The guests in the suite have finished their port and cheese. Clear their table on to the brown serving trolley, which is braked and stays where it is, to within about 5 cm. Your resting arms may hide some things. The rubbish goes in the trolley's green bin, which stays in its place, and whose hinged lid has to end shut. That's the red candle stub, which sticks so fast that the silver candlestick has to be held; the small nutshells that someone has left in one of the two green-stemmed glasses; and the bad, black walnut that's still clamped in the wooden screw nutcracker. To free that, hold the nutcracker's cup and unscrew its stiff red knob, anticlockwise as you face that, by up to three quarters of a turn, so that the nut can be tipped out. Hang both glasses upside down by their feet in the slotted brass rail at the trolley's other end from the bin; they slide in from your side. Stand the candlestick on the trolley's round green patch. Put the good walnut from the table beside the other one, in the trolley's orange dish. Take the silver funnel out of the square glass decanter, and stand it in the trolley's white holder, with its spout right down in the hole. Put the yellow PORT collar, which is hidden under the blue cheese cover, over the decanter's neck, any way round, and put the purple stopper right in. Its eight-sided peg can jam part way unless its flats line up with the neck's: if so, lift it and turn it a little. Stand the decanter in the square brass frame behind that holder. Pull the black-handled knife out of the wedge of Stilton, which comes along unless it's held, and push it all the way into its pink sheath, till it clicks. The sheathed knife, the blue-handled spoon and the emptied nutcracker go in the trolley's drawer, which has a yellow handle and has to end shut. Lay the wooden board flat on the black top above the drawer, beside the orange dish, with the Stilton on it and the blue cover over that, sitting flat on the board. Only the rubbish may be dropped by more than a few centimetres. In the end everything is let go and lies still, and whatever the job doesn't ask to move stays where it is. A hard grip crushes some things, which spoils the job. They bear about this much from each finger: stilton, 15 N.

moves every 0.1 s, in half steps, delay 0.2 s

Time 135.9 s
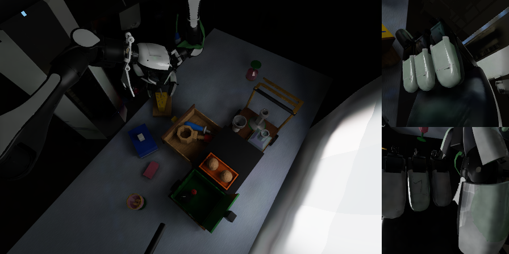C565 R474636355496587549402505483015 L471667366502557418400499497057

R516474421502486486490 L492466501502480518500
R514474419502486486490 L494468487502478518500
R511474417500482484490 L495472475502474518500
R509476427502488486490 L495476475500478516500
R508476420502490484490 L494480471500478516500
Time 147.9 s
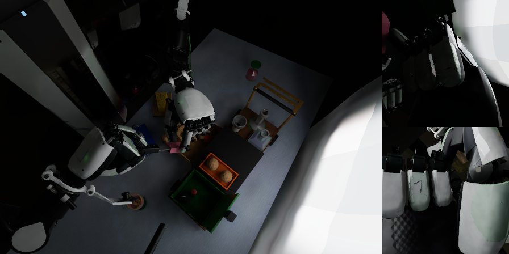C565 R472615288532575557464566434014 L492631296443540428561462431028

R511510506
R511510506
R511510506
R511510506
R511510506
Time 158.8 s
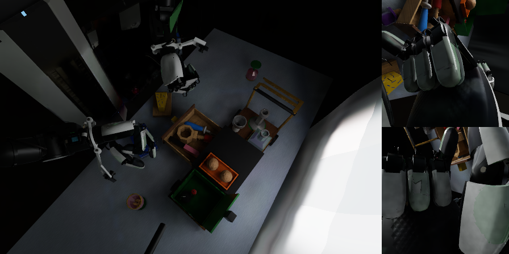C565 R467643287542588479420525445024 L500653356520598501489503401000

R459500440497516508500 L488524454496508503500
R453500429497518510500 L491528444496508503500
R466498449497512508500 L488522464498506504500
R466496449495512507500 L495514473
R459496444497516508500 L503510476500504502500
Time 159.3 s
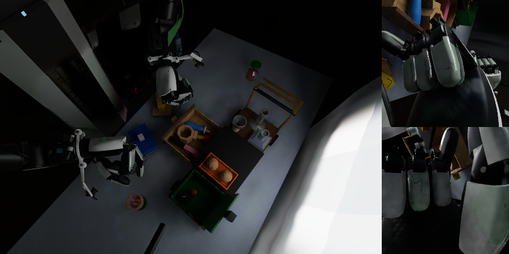C565 R459644275534590474413520454024 L497658347517598497483500402000

R450498431497518510500 L510508471
R464496449497512506500 L507506481
R464496449495512507500 L510502483
R457496442497516508500 L516502482
R448494431497520510500 L523500479
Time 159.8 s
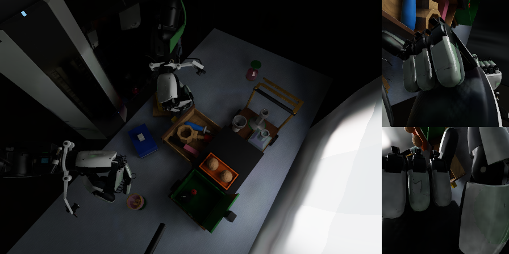C565 R451644265527592472408515463024 L498660343516599497481500402000

R464494451495512507500 L516500484
R464492451495512507500 L521500479
R459492444497516508500 L530500472
R448492433494518511500 L539498465
R464490451495512507500 L527498475
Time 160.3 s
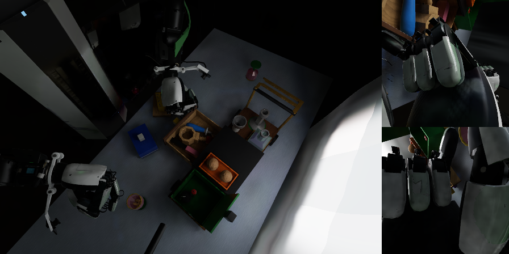C565 R442644254517594470404509475024 L503660339515599498481501402000

R464490451495512507500 L527498475
R459490444497516510500 L532500472
R448490435494518511500 L539498465
R464490451495512507500 L530498474
R483492476496504503500 L532498472
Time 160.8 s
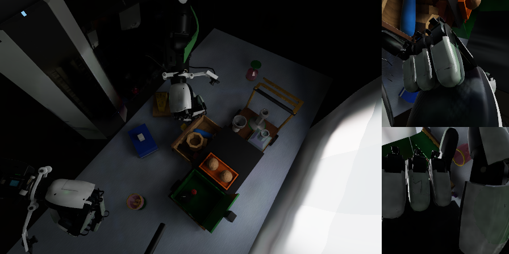C565 R432643242506594467401502488024 L509660333515599498481501402000

R495496491 L534498468
R498498498 L539498465
L527498475
L523498481
L520498482
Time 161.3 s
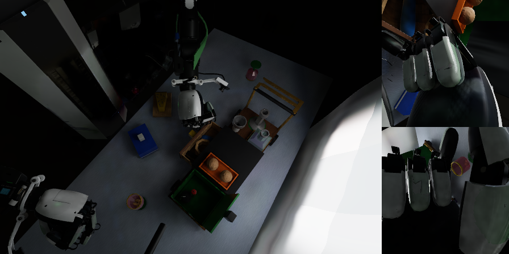C565 R430641238504594465400501490024 L516660327515599498482501402000

L521498480
L518498482
L516498484
L516498486
L516498486
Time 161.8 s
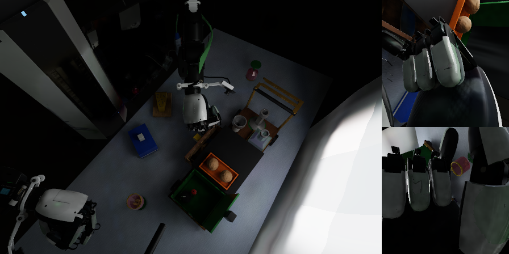C565 R430642238504594465400501490024 L519660324515599498482501402000

L514498486
L509498489
L505498493
L502498496
L502498496
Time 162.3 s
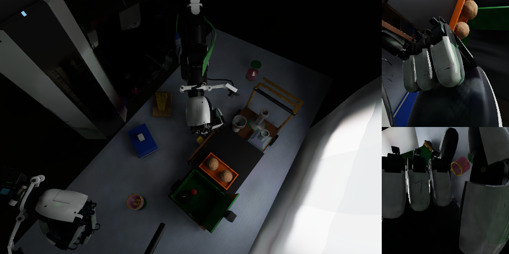C565 R430641238504594465400501490024 L521660323516599498482501402000

L502498496
hold
hold
L505498495
L509498491
L511498491
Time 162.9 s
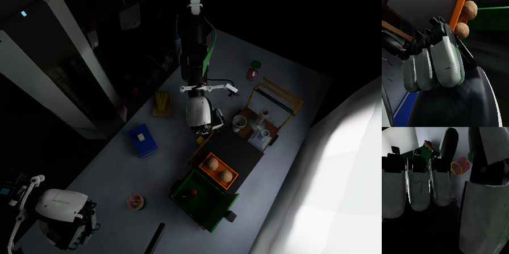C565 R430641238504594465400501490024 L522660322516599498482501402000

L511498489
L511500489
L509500491
L509500491
L511500489
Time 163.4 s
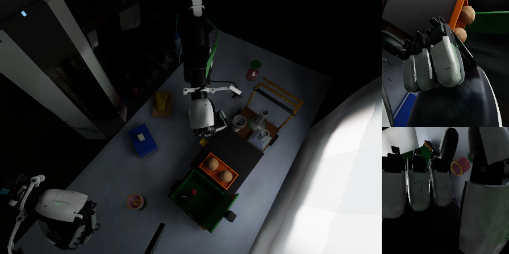C565 R430641238504594465400501490024 L524660320516599498482501402000

L500500500500500500500
L500500500500500500500
hold
hold
hold
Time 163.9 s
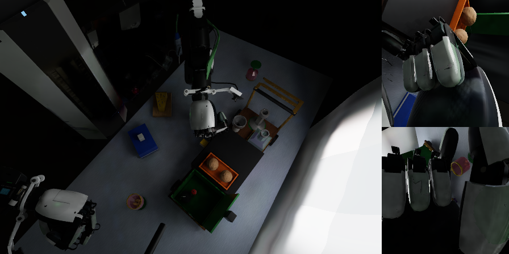C565 R430641238504594465400501490024 L524661320514599498482501402000

hold
L485470508498502498514
L469440518498504498508
L450452530495516495521
L448484540493528489519
L439512551495534489536
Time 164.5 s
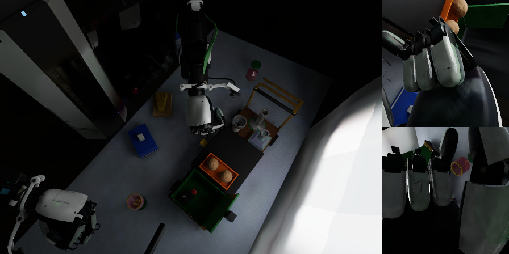C565 R430641238504594465400501490024 L519652320517598493476497403005

L437518550497536492530
L437516550497536494540
L439516551497538494534
L441516553497538494540
L441514553497538494533
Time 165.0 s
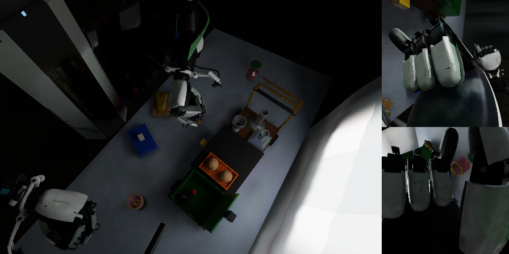C565 R430641238504594465400501490024 L505655330523596482447497415045

L440512555497536496539
L442512555496536498530
L444510559496538498520
L448508560496538498512
L452508562498536498508
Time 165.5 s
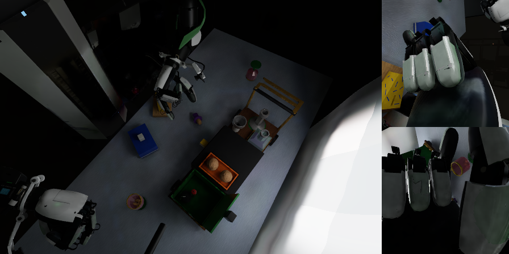C565 R430641238504594465400501490024 L491657342521592468421497438085

L454510563498536498506
L455510565496536498505
L457512567496536498500
L472510545500522500500
L477514539500520502500
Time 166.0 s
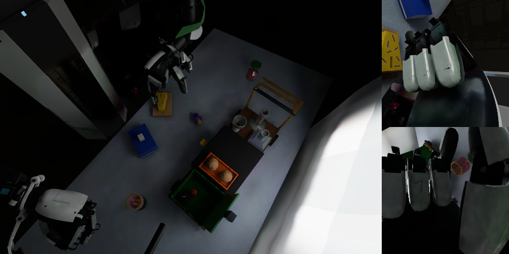C565 R430641238504594465400501490024 L481657355513589457406498467089

L477514539498522500500
L474518543500522500500
L482514528502512500500
L486516518500510500500
L488520517498512500500
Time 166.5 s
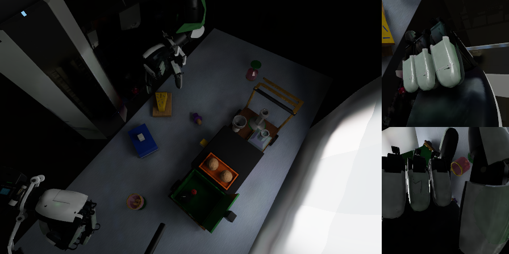C565 R430641238504594465400501490024 L476660363507588453401499484089

L488524517500510500500
L488522513500508500500
L489518511500508500500
L488518513500508500500
L490518513500508500500
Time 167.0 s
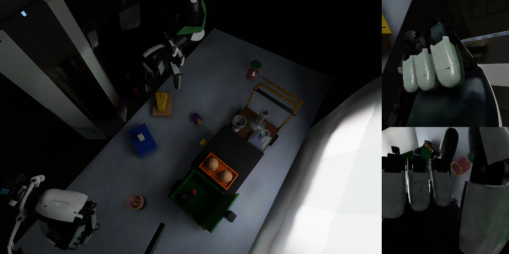C565 R430641238504594465400501490024 L474663365504587450400500492089

L490516513502506500500
L493512509
L495506505
L496504503
L498504504
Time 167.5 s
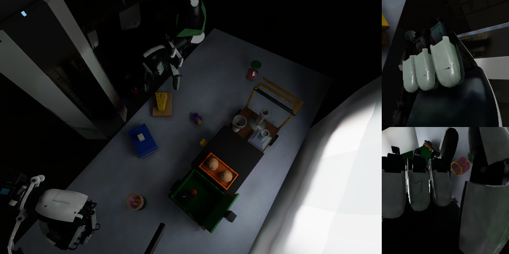C565 R430641238504594465400501490024 L473665367502586449400500496089

L498504504
L498504504
L498502504
L498502504
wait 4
L499516494
L500526488
L500530486
L500522486
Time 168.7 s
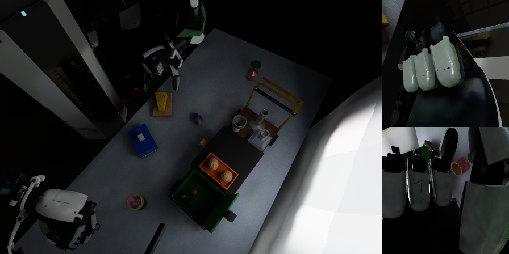C565 R430641238504594465400501490024 L472668367502587451400500496089

L500518488
L500516488
L501514490
L501514490
L501510492
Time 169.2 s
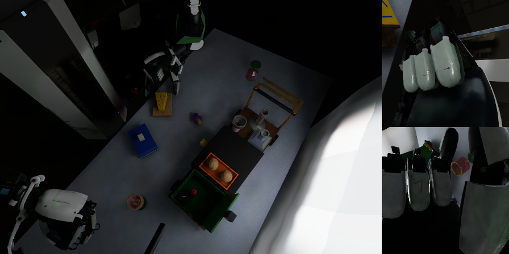C565 R430641238504594465400501490024 L472672365502587451400500496089

L501510492
L501510492
L503506492498502500460
L503502494498502500460
L502500496498500500460
